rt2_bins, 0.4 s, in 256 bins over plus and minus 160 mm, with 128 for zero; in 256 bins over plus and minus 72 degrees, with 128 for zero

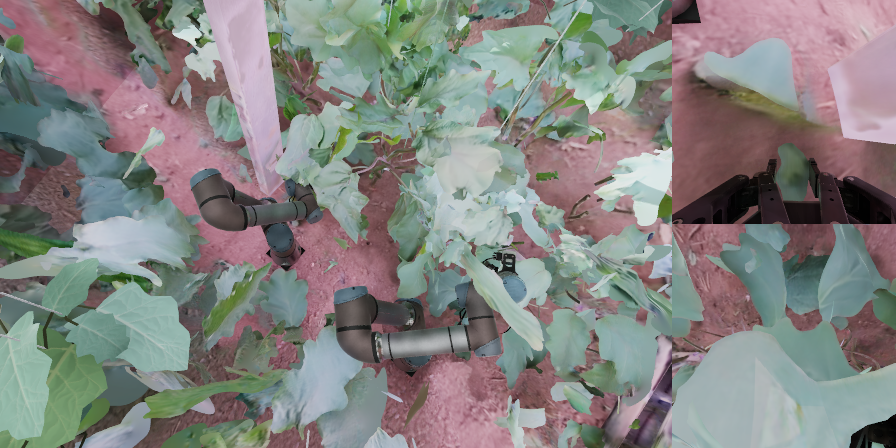R 374 -428 434, 50 -1 -86, 0 100 -1, 88. L 291 495 85, 0 42 -91, 24 88 40, 38. Camera -280 -187 1758, 29 24 -92, 64 -77 0

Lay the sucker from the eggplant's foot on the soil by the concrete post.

0 128 128 128 128 128 128 0 75 155 119 114 172 77 145
